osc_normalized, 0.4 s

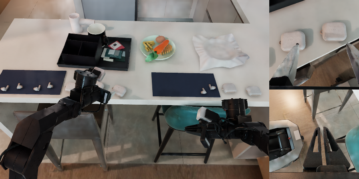R 357 -178 68, 24 78 -58, 96 -29 0, 8. L 523 159 69, 76 -30 -58, -37 -93 0, 79. Camera 5 15 751, 61 2 -79, 6 -100 2

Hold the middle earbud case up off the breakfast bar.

[0.000, 0.000, 0.000, 0.000, 0.000, 0.000, 0.85, -0.019, -0.134, -0.025, 0.004, -0.007, -0.022, -0.58]
